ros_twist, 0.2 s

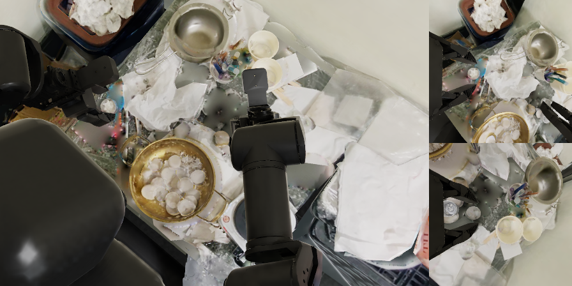R 450 -24 21, 24 27 -93, 75 -67 0, 56. L 264 252 42, 31 -20 -93, -54 -84 0, 57. Camera 133 -174 1351, 16 14 -98, 64 -77 0

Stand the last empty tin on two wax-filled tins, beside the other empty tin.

right_twist: {linear: {x: 0.003, y: -0.004, z: -0.004}, angular: {x: 0.00, y: -0.02, z: -0.04}}
right_gripper: {position: 0.033}
left_twist: {linear: {x: 0.000, y: 0.000, z: 0.000}, angular: {x: 0.00, y: 0.00, z: 0.00}}
left_gripper: {position: 0.057}
